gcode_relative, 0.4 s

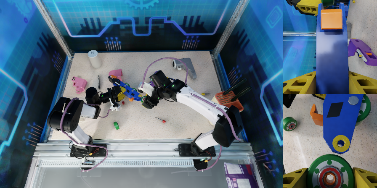R 238 -20 177, 15 57 -81, 93 -35 -8, 49. L 299 102 160, 36 -93 -3, -5 2 -100, 33. Camera -164 -8 951, 49 1 -87, 0 -100 -2

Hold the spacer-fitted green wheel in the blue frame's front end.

T1 G91 G1 X4.5 Y3.4 Z0.2 A-0.1 B0.1 C0.0 S36.9
T2 G91 G1 X0.0 Y0.0 Z0.0 A0.0 B0.0 C0.0 S19.0
